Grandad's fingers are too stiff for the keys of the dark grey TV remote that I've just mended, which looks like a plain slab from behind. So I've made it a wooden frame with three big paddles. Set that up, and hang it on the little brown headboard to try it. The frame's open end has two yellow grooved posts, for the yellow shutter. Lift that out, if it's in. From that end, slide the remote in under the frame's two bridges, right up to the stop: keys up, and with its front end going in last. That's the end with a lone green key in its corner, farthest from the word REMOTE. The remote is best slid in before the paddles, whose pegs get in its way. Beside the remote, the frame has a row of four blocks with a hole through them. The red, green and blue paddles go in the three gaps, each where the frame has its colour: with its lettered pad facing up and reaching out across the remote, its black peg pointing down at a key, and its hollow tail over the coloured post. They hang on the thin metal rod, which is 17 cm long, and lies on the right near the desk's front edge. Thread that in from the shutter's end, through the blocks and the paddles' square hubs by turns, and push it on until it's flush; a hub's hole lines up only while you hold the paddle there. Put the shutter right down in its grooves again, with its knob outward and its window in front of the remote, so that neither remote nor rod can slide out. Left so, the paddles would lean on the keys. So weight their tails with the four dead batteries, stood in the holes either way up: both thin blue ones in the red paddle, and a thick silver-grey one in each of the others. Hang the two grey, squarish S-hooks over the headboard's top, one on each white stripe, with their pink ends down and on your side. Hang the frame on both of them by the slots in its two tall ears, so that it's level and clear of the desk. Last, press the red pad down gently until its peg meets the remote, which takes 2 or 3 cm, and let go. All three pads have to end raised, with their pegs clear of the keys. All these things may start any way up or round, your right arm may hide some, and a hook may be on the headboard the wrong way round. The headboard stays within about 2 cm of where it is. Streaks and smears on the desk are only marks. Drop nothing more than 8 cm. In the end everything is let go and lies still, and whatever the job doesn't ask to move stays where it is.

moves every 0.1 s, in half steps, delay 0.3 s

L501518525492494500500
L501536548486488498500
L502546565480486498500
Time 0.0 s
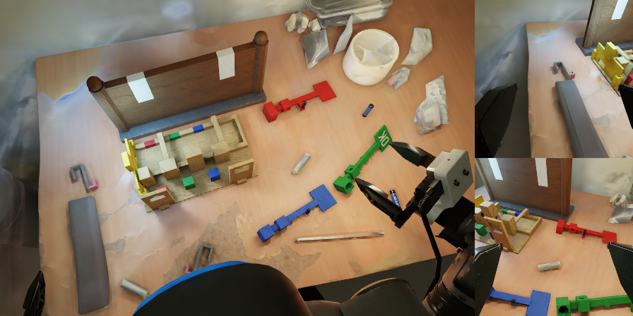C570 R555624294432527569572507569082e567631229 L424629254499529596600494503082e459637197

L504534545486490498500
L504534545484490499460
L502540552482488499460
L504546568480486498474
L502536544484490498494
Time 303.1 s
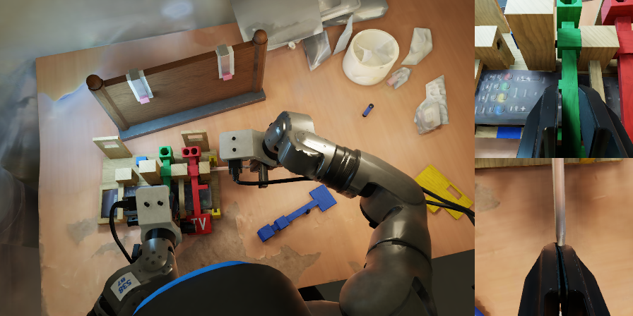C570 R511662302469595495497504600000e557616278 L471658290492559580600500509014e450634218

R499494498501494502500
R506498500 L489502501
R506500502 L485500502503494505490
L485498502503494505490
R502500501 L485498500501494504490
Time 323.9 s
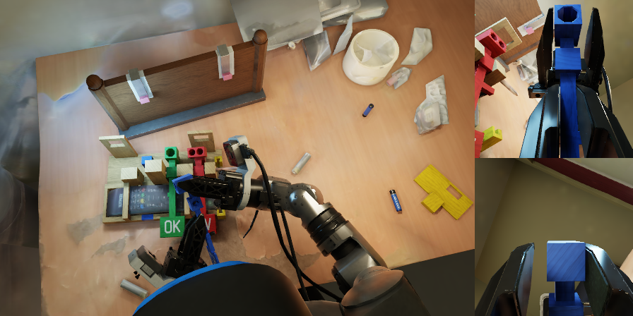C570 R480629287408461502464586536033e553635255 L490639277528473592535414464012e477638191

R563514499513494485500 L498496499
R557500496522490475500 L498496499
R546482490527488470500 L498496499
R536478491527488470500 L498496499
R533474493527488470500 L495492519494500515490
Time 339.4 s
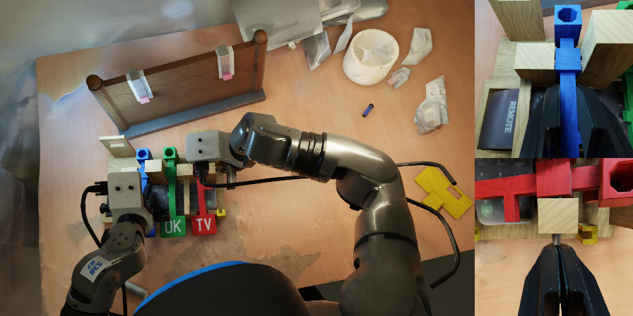C570 R496661301467594495494503600000e547610284 L460658294494564577600500508012e448632220

R492500500
R492500500
R494500500
R494500500
R494500498
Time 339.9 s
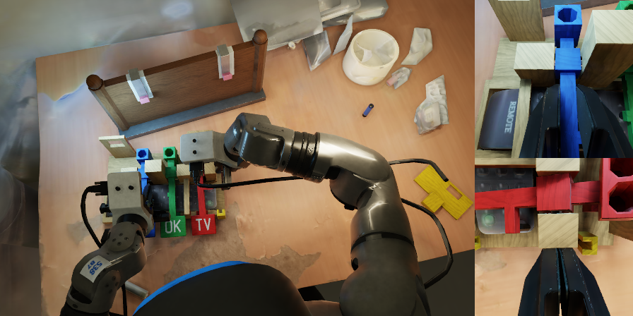C570 R495661301468595495495503600000e545611284 L460658294494564577600500508012e448632220

R494500498
R494500498
R497500497
R497498497
R495498496
R495500496
R496500499
R496500499
R497500497
R495498496
R495500496
R497500497 L500500500499500502514
R497498497 L500500500499500502511
R495498496 L502500501500500500508
R497500497
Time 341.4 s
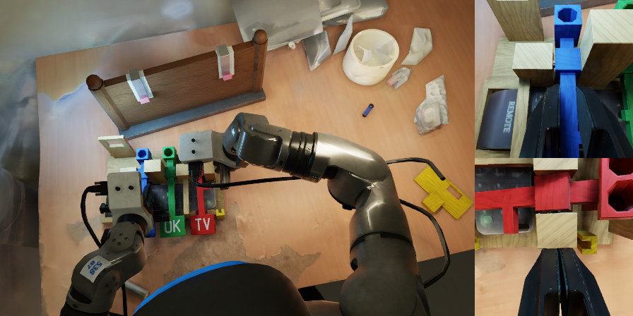C570 R494661301468595496495503600000e545611284 L460658294494564577600500508013e448632220

R497500497
R495498496
R511482499 L502488486
R525466499 L503478474
R532444497 L500468463497510503500
R529430492498496501500 L494466461495518505500
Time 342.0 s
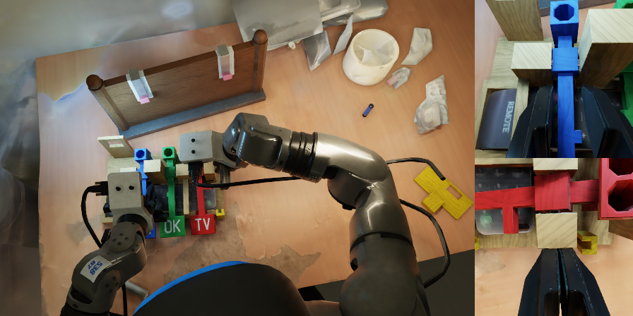C570 R495661302468595497495502600000e546609285 L460658294494564577600501508022e447631219

R521438491 L493474465494518507500
R524438488498494499540 L495486474495520505508
R529436487499494498540 L493492481492522506508
R535426487499494496534 L484494483491524510505
R521454485497496497514 L488496490494518507500
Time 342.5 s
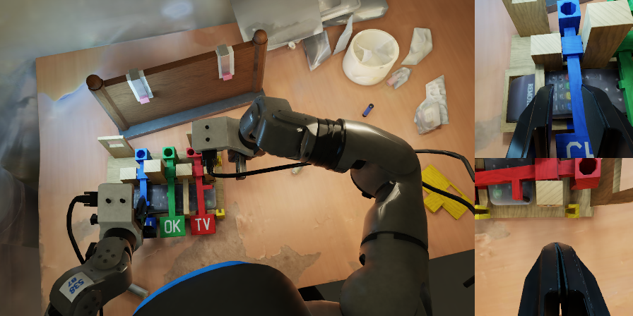C570 R502648303469595498493500600011e552602286 L459653286499566575600505497026e443627215

R536468483495496509500 L484496491495518509500
R553474482495494519500 L480494488493524510500
R554470486498492522500 L477496487492522512500
R547474482503490528500 L480496488493522510500
R554482484505494533500 L480496490493524510500
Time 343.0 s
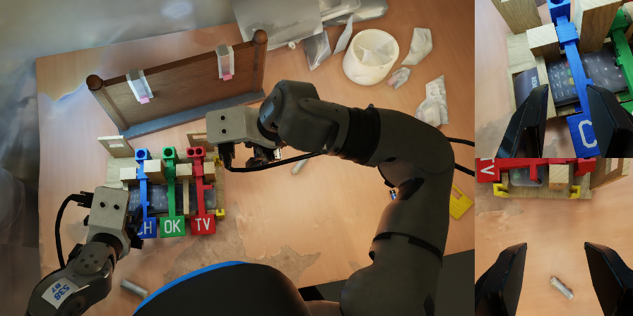C570 R510638301469595497492501600044e559595284 L456652283506570571598510482030e438621213

R558484485509496534500 L476496489492524512500
R548474491518494532500 L477498487492524512500
R545468496523496527500 L477498487492524512500
R541460503530496527500 L476496489494524513500
R518450524533498522500 L483496495498514508500
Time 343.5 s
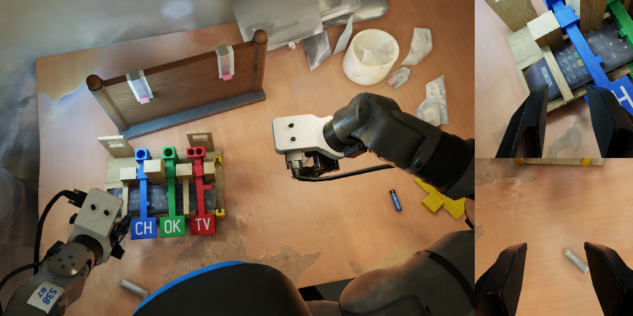C570 R529639296456590496492501600044e579591268 L453651280514575565591516462030e434612211

R542464520533498501500 L483498493495514509500
R562486501524498490500 L480496490495518511500
R583496492523502486500 L475496487494522515500
R555492497518498488500 L481498493495514509500
R557496496518496482500 L481498493495518509500
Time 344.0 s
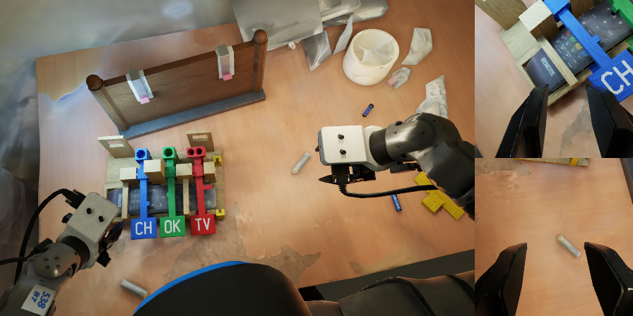C570 R539635295444583508494486599044e587592252 L450651278519579558582520447030e433607210

R567498490517494476500 L479498488492522512500
R568502488513496475500 L479498488494522513500
R568500488513492468500 L482498484494526515500
R574502488513492462500 L481500480491530518500
R582502484510488457500 L482502476490536520500
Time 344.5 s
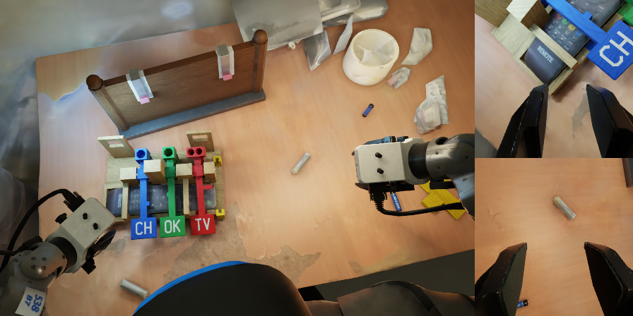C570 R554634294455587521490472595044e589596240 L447651274522584550569522431030e432602209

R579500487506486456500 L484504475490536520500
R575500486502484455500 L489506474488536520500
R573502485498484456500e499462487 L491506474488538521500
R569502484496484455500e500456492 L493508473488538521500
R566502488496482457500 L494510469490536522500
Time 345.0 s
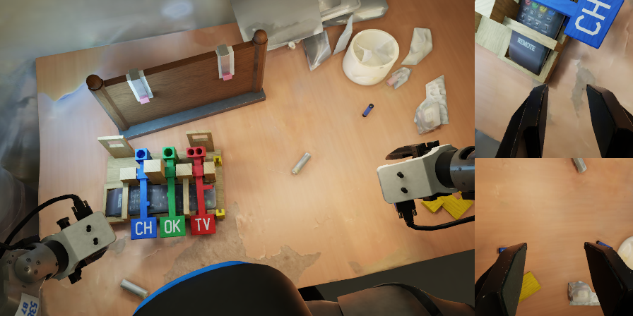C570 R567634292477594526474468591044e589594235 L446652269524589538547523415030e432600208

R561500490495482459500 L498510470490536522500
R562500488491482458500 L502510470488538520500
R565522483489482459500 L506512471488538520500
R568542482489482459500e499482504 L511514470488538520500
R559566482490486470500e498492506 L510512474491534518500
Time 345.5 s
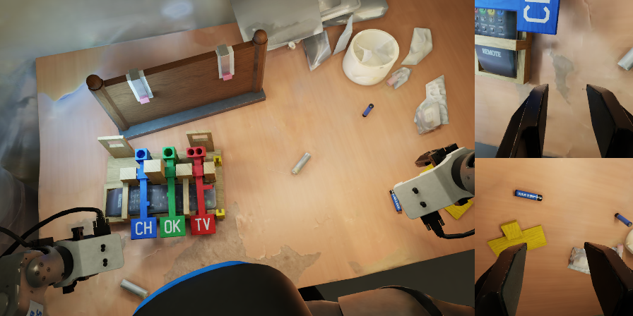C570 R581634290504597523453481586044e589588234 L447654263520595523517520403030e432599208

R549578483491492479500 L507510477491528516500
R542584483495496488500 L506510479492526514500
R532560482494500490500 L503506488495516509500
R531554480494502492500 L503506488496514507500
R526552480493502494500 L501506488496514507500
